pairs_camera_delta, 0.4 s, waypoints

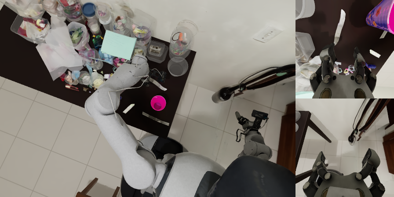R 602 97 957, 22 -67 71, 96 27 -4, 121. L 13 -113 1048, 26 22 94, -28 95 -15, 55. Camera 1151, 0 -17 -99

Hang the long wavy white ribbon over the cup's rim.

L: position x=+22 y=-18 z=+44 rotation rx=+3.4 ry=-6.4 rz=+13.1 grip=-14
